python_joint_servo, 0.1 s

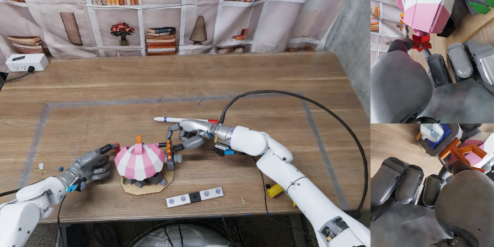R joints -41 -35 -33 -86 -6 17 31, 494 10 85, -31 73 -61, -95 -27 15, 0, tips -40 -160 226, -41 -165 226, -14 -138 140, 5 -143 133, 21 -150 124. L joints 71 30 -5 -108 -45 42 -7, 502 180 84, 29 -96 6, 38 5 -93, 20, tips -64 153 219, -63 182 219, -32 150 130, -10 154 129, 2 168 110. Camera 34 -9 875, 57 -4 -82, -7 -100 0
right.servo_j([-0.714, -0.612, -0.569, -1.498, -0.104, 0.295, 0.549])
right.gripper.move(0.000)
right.move_thumb(-0.040, -0.160, 0.226)
right.move_index(-0.041, -0.165, 0.226)
right.move_middle(-0.014, -0.138, 0.140)
right.move_ring(0.005, -0.143, 0.133)
right.move_little(0.021, -0.150, 0.124)
left.servo_j([1.238, 0.522, -0.082, -1.888, -0.790, 0.731, -0.124])
left.gripper.move(0.020)
left.move_thumb(-0.064, 0.153, 0.219)
left.move_index(-0.063, 0.182, 0.219)
left.move_middle(-0.032, 0.150, 0.130)
left.move_ring(-0.010, 0.154, 0.129)
left.move_little(0.002, 0.168, 0.110)

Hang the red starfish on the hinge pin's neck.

right.move_thumb(-0.040, -0.159, 0.226)
left.servo_j([1.236, 0.516, -0.075, -1.892, -0.786, 0.732, -0.116])
left.gripper.move(0.012)
